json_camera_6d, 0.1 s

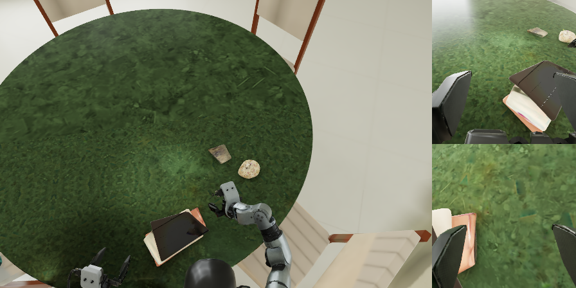R 13 213 1035, -47 -6 88, 87 -20 45, 73. L -291 324 818, 29 -67 68, 96 23 -18, 74. Camera 1096, 1 -49 -87
{"right": {"position": [0.013, 0.213, 1.035], "rotation": [-0.148, -0.978, -0.149, 0.868, -0.201, 0.454], "gripper": 0.073}, "left": {"position": [-0.291, 0.324, 0.818], "rotation": [0.034, -0.707, -0.706, 0.957, 0.226, -0.180], "gripper": 0.074}}

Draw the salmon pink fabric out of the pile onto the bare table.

{"right": {"position": [0.007, 0.218, 1.037], "rotation": [-0.164, -0.978, -0.126, 0.869, -0.203, 0.452], "gripper": 0.064}, "left": {"position": [-0.286, 0.325, 0.834], "rotation": [-0.022, -0.748, -0.664, 0.974, 0.132, -0.182], "gripper": 0.064}}
